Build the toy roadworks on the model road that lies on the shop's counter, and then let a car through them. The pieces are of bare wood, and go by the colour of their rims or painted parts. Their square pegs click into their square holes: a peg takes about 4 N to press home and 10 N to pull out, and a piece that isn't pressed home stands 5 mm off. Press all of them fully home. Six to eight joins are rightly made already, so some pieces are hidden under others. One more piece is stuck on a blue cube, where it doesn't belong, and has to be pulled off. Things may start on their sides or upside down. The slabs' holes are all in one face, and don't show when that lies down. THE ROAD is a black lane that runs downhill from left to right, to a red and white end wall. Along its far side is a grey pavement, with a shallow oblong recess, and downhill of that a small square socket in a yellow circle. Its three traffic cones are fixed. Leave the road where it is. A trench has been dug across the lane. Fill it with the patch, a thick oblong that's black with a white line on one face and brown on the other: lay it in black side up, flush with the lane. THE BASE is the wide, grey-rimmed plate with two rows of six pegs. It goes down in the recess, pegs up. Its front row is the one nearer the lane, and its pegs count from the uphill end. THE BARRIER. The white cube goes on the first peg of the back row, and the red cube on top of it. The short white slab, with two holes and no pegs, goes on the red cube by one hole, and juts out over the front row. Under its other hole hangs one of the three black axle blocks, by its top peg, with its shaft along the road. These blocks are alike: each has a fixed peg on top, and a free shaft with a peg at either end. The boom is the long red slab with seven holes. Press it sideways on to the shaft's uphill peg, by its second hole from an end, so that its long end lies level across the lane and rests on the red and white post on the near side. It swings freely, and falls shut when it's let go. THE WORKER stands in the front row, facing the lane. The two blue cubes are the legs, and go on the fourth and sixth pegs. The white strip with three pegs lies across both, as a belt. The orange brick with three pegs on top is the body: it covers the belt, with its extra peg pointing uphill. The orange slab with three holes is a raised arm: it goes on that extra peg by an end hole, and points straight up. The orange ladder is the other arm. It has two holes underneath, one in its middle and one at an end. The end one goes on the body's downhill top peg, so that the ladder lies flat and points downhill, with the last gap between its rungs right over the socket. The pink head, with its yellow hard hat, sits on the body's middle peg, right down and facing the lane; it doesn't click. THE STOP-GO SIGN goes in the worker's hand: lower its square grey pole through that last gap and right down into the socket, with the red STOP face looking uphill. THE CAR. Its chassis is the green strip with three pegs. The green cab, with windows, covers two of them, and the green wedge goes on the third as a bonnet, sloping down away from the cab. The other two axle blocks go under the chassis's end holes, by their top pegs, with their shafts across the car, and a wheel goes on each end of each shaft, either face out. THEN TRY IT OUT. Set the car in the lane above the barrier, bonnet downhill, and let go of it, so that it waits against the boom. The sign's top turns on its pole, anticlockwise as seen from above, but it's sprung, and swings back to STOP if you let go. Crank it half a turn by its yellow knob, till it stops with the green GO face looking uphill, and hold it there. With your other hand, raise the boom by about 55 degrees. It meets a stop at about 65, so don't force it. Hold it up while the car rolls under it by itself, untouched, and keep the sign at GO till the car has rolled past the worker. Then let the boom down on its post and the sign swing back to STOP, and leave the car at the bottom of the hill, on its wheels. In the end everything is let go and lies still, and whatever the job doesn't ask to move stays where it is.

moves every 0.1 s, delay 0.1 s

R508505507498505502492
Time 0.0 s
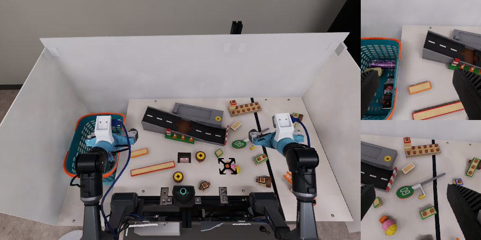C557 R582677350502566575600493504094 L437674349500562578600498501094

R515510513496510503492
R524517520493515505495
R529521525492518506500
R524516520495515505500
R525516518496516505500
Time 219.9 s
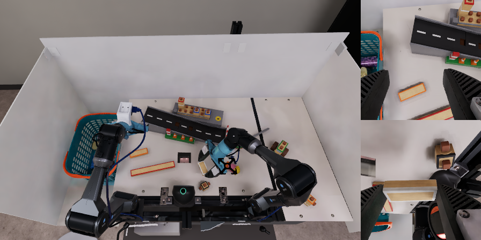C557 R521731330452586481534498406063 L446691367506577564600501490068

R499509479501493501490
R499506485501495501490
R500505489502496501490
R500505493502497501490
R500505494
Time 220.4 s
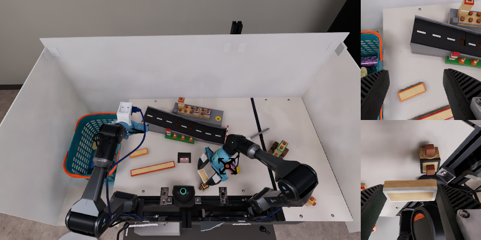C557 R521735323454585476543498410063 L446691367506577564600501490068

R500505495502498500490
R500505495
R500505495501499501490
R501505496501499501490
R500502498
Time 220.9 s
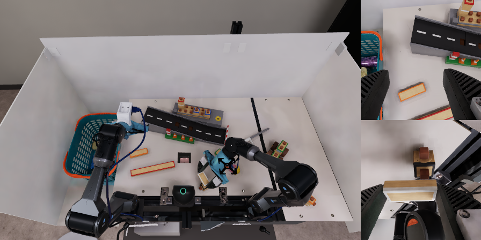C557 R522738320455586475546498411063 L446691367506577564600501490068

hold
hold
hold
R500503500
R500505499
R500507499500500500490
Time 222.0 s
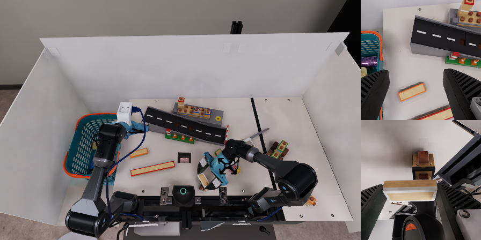C557 R521740320454585475546499411063 L446691368506577564600501490068

R501502500
R501502500
hold
hold
hold
hold
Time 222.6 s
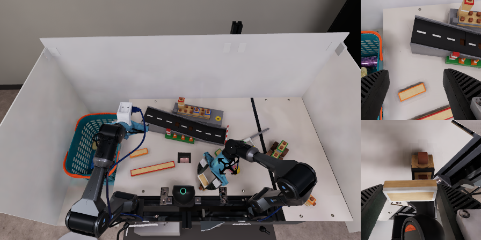C557 R522741320455585475546499411063 L446691368506577564600501490068

R500502500
R500505500
R500506500
R499506500
R500505500
R500503501
hold
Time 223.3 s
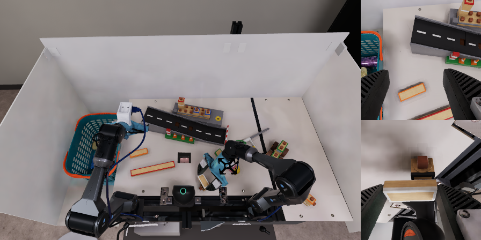C557 R522743320455585475546498411063 L446691368506577564600501490068

hold
hold
R503505500501499499490
R506510499501499497490
R508514499502500495490
R511517498502500494490
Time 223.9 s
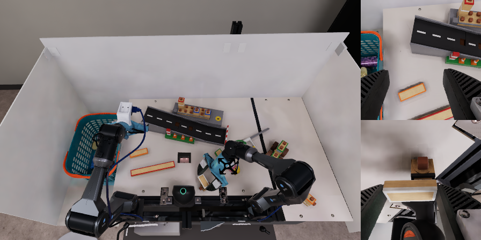C557 R522743319455586475547499412063 L446691368506577564600501490068

R511516498501499495490
R510512498500499496490
R510512498500499496490
R503505498500500498490
R497497499500501501490
R498498499
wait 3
R499492504500502500490
R499485508500503500490
R498481522500507500490
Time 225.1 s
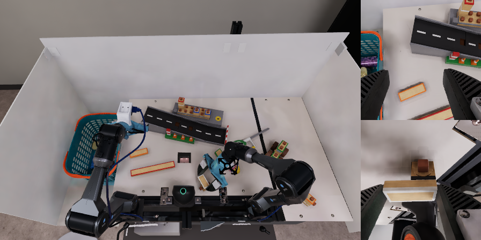C557 R522744320455586476545499411063 L446691368506577564600501490068

R499478533501510500490
R501481534501510500490
R504484536500511499490
R506486537499512499490
R507485541499513499490
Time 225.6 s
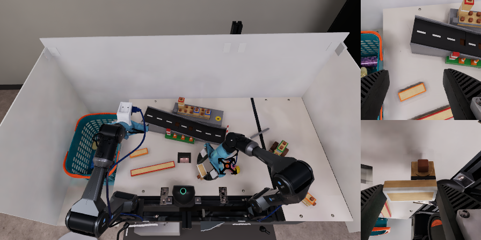C557 R520737333451586484533501406063 L446691368506577564600501490068

R506488530499509499490
R509489530499509499490
R512488532499511499490
R514487539500513499490
R511489529500510499490
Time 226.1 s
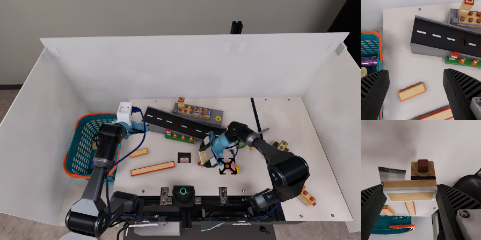C557 R522733347449586491518500402063 L446691368506577564600501490068

R513490529500509499490
R516490532499510500490
R520488538500512500490
R516490529500510499490
R518491528500510499490
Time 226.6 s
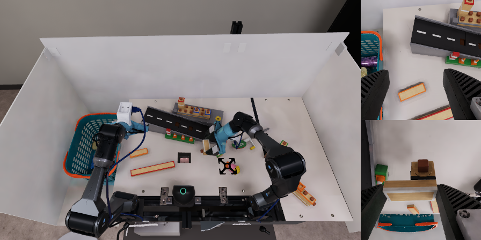C557 R527730361448585500503501400063 L446691368506577564600501490068

R521491529499510499490
R525490535499512499490
R520492526500509499490
R521492525500510499490
R525493527500511499490
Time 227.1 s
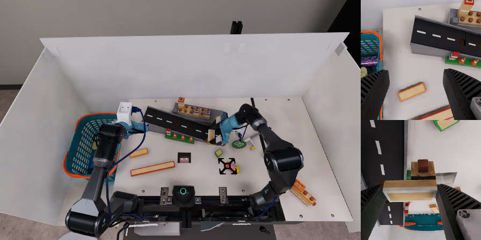C557 R534727374449586508488501401063 L446691368506577564600501490068

R530492533500513499490
R524493525500509499490
R525494523500509499490
R528494524500510500490
R534494528500512500490
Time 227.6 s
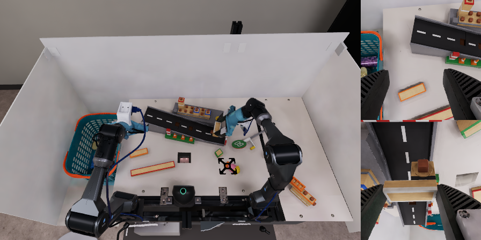C557 R543726385450585515475502403063 L446691368506577564600501490068

R527494521500509499490
R528495520499509499490
R531496521499510500490
R537496525500512500490
R530496518500509499490
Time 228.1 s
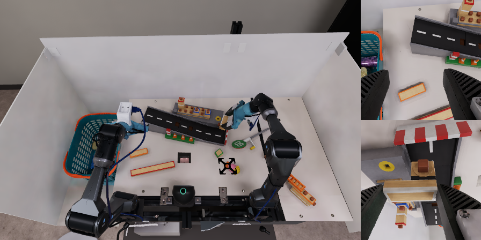C557 R554726395453585522461502408063 L446691368506577564600501490068

R530497517500509499490
R533498518500510499490
R540499521500512500490
R532498515500509500490
R533499514500509499490
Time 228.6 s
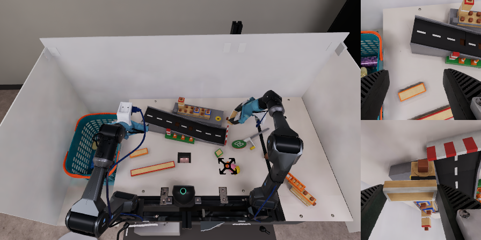C557 R566727404456585528449502414063 L446691368506577564600501490068

R535500514500510499490
R541502517500512500490
R534501512500509499490
R535503511500509499490
R537504512500509499490
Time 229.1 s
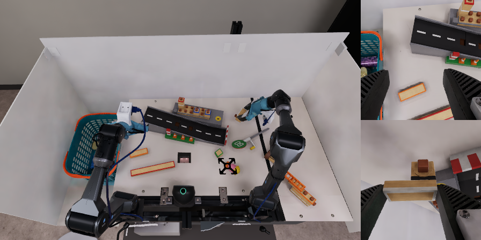C557 R579730409459585532439501421063 L446691368506577564600501490068

R543507513500511499490
R534504510500509499490
R531506508500508499490
R529506507501507499490
R529506507501507499490
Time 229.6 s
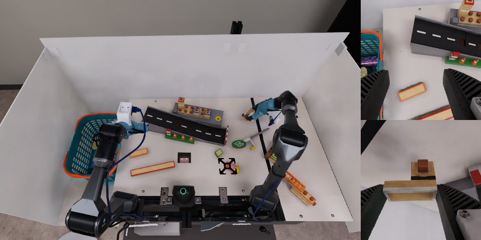C557 R590734412462586535431498428063 L446691368506577564600501490068

R527505507501506499490
R522502507502505499490
R518500506502504499490
R515499505502504499490
R513499504502503499490
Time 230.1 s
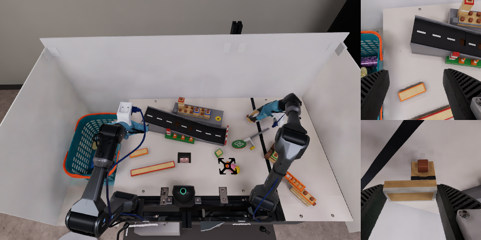C557 R598739413464586536426497433063 L446691368506577564600501490068

R513498504502503499490
R512499504502502499490
R512499504502502499490
R511497504502502499490
R509495504502502499490
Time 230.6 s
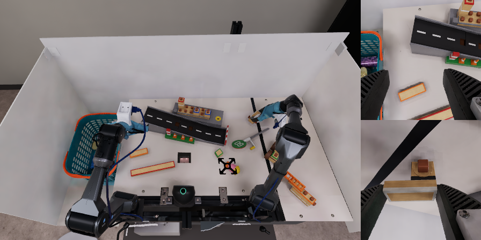C557 R601742413465587536425497434063 L446691368506577564600501490068

R507493504
R506493504
R505493504
R505493504
R505494504
R503495502
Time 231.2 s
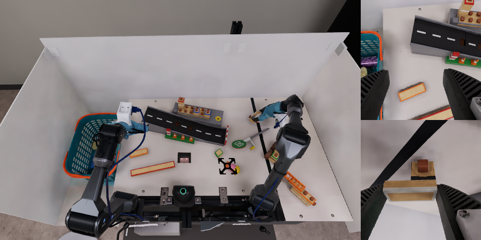C557 R602741414466586537424498435063 L446691368506577564600501490068

R502497501
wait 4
R500501500
R500504500
R500507501
R500510500
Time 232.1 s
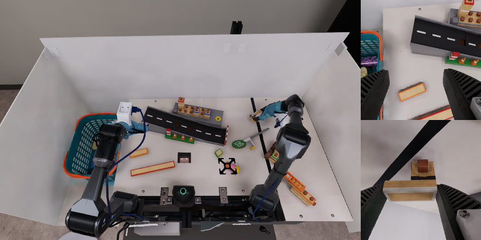C557 R603741415467586538424499435063 L446691368506577564600501490068

R499510498
R498513497
R498514497
R498513497
R498511497
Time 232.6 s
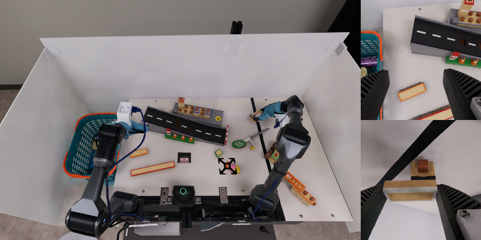C557 R603742416467586540423500436063 L446691368506577564600501490068

R498509497
R498508497
R498508497
R498508497
R499506497
R499504498
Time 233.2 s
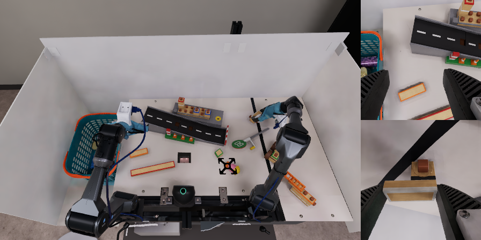C557 R603744415467586539424499435063 L446691368506577564600501490068

hold
hold
hold
R500500500500500500519
R500501500500500500519
R500500500500500500516
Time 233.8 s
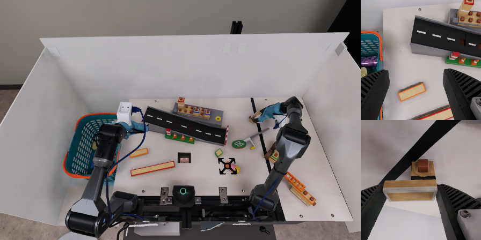C557 R603744415466586538424499435071 L446691368506577564600501490068

hold
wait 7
R502491498
R503482496
R500475502504498498500
R495470508508495496500
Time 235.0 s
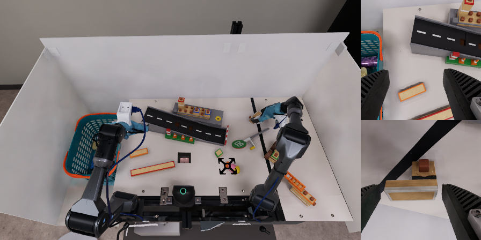C557 R604743415466586539424499435080 L446691368506577564600501490068

R488471517513491493500
R482475525517488491500
R478477530520487489500
R477478531521488488500
R478479529520489487500
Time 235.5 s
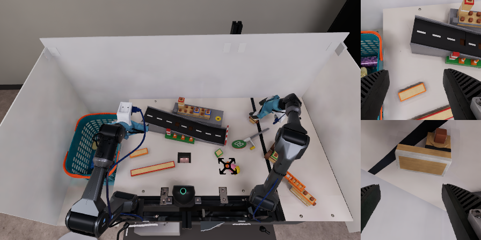C557 R600736422469581550432518429080 L446691368506577564600501490068

R479478528520489486500
R480477526520490485500
R481477525520490484500
R482477523519491483500
R482477522518492482500
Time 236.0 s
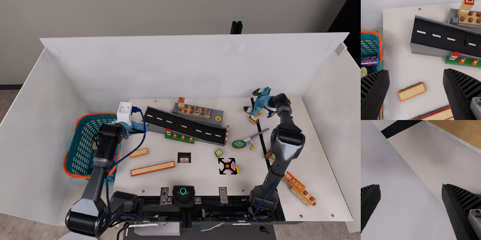C557 R592731433474571565449547428080 L446691368506577564600501490068

R484477520518493481500
R485476519518494481500
R487477516517495480500
R488478514515496479500
R490479511514497477500
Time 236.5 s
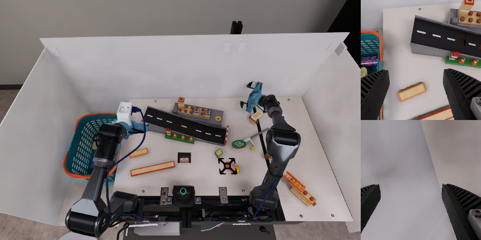C557 R586726440484561578471572437080 L446691368506577564600501490068

R492480509513498476500
R495481506512499476500
R496482504511500476500
R499484501509501475500
R500486499507501474500
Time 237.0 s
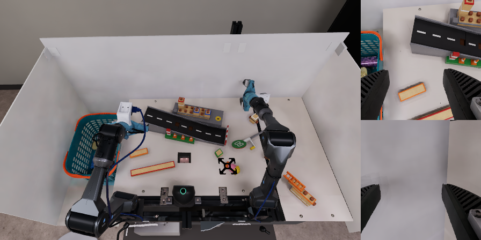C557 R584722443499552586496586448080 L446691368506577564600501490068

R502488496505501473500
R504489493503503474500
R505491490501504474500
R507492489500503474500
R508493487499503474500
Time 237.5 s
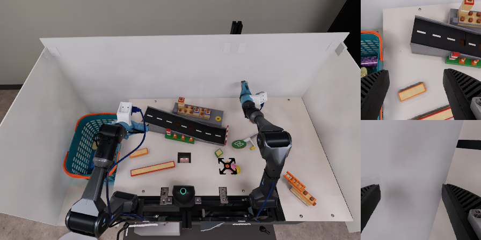C557 R585722441518546587525583451080 L446691368506577564600501490068

R508495486498504475500
R509496484497504475500
R509497483496504475500
R511499482494504475500
R512500481493505476500
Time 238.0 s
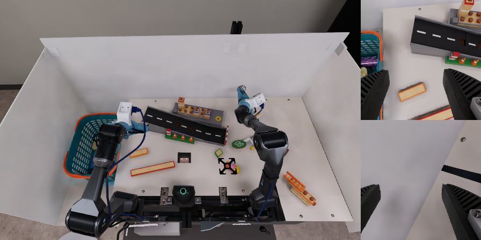C557 R590724435536541583549568445080 L446691368506577564600501490068

R512502480492505476500
R512505480491505476500
R513509479489505477500
R513510479489505477500
R514511479488505477500
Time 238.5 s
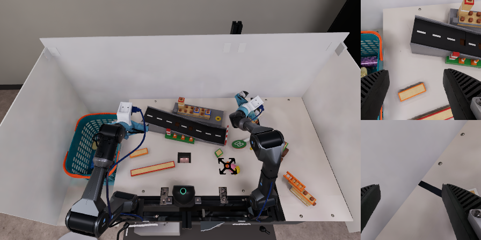C557 R596726427554537576562543435080 L446691368506577564600501490068

R515512480488505477500
R515513482488504479500
R513512485490503482500
R510510488492503486500
R506506492495502489500
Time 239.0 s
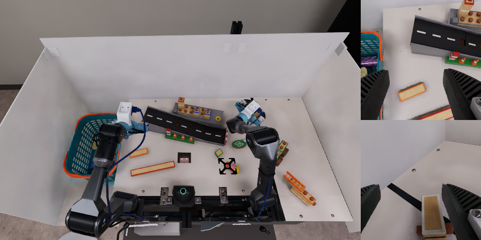C557 R602732420568531566565515426080 L446691368506577564600501490068

R504505496496500492500
R503504497497500493500
R503504498497500494500
R503503499497499494500
R503503499497499494500
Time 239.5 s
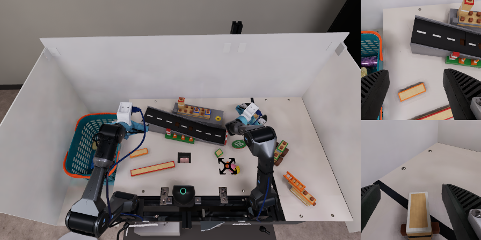C557 R605735417572530563564506424080 L446691368506577564600501490068

R503503499498499494500
R503501499498499494500
R502499500499499495500
R501497501500499496500
R501496501500499497500
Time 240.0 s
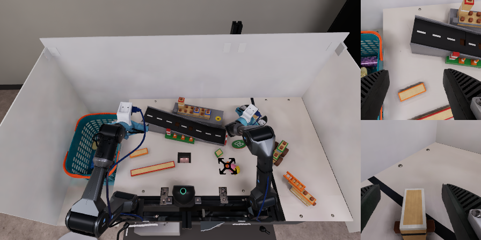C557 R606738416573529562564501424080 L446691368506577564600501490068

R501496502
R500496502
R500497501
R500498501
hold
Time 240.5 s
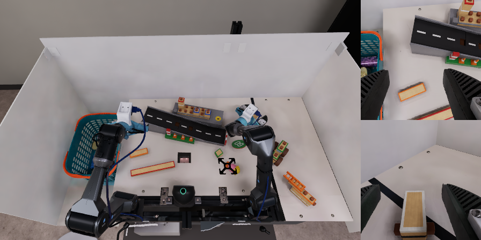C557 R606737417573527563565500424080 L446691368506577564600501490068

hold
hold
R504505502500500500481
R508509504500500500481
R509511505501500500489
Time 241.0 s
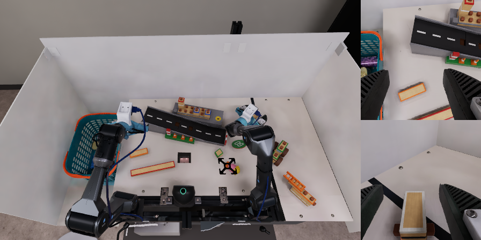C557 R606737417573527563565498424068 L446691368506577564600501490068

R507508505
R504506505
R503504506
R503504507
R503505507
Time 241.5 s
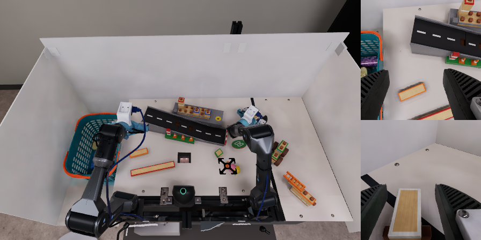C557 R609741418573527562565497425062 L446691368506577564600501490068

R503505507
R502504507
R501501506502500502500
R500499505502500502500
R499499504502500502500
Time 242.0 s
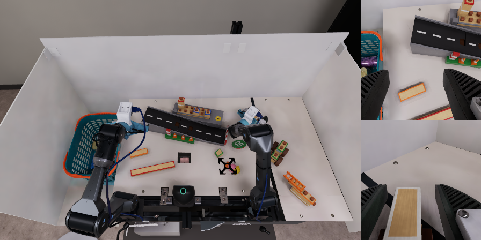C557 R611744419574526562565496424062 L446691368506577564600501490068

R498499504
R498499504502500502500
R499499503
R499500502
hold
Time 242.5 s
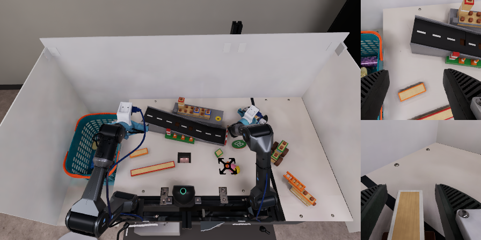C557 R611743420574526563565498424062 L446691368506577564600501490068

hold
hold
R500501500500500501460
R500500500500500500460
R500500500500500500460
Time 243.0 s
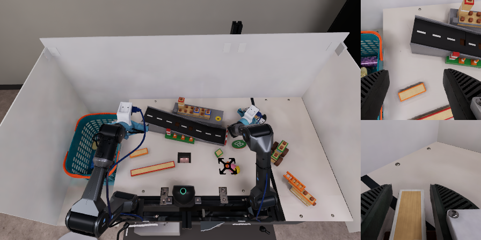C557 R610743420573526563565499424040 L446691368506577564600501490068

R500500499500500500470
R500500499500500500470
R500500500500500500470
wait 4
R497493503501499501490 L504497507499502499491
R493486506502498502490 L508493514499505499491
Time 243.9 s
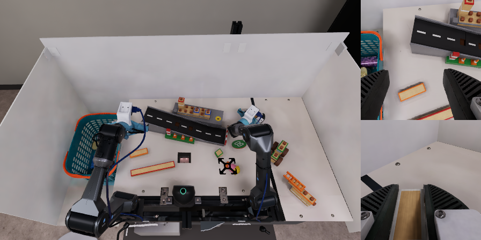C557 R610743420573527563565499424031 L446691368506577564600501490067

R482483516505494506490 L512489523498509498494
R472481524508491509490 L516487528498512497500
R471482524508491508490 L514490524498511497500
R467482525508490508490 L514491526500512497500
R463480527509488508490 L514491529500513497500
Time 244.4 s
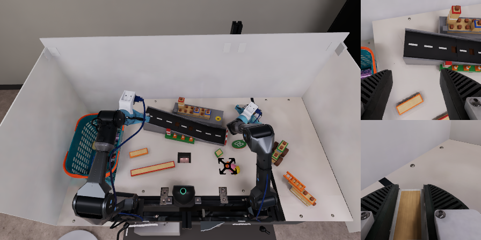C557 R605741426566529569570509429031 L450687378515577562598498478060

R461479528509487509490 L514490533501515497500
R459476527509487509490 L513491533502515497500
R457475526509487509490 L511493533504515496500
R456474525508486509490 L510493532504515496500
R467479518507490506490 L507495522503511497500
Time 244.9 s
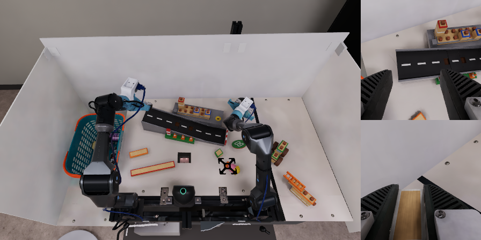C557 R591736436551530581578524442031 L454684393530574560592495461060

R467478516506489506490 L505496521504510497500
R464476516506489506490 L504497523505510497500
R458473519507487507490 L503496529507512497500
R466476515506489505490 L503497521505509497500
R464475513506489505490 L501498521506509497500
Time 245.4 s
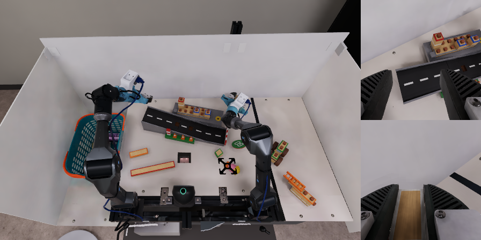C557 R578731443537529588582535455031 L455683404540569560585496447060

R462473512505488505490 L499499522508509497500
R457470514506487505490 L498500527510510497500
R465473510505489504490 L499499520507507497500
R463473509505489504490 L498499517507505497500
R461472508504488504490 L497498515506504497500
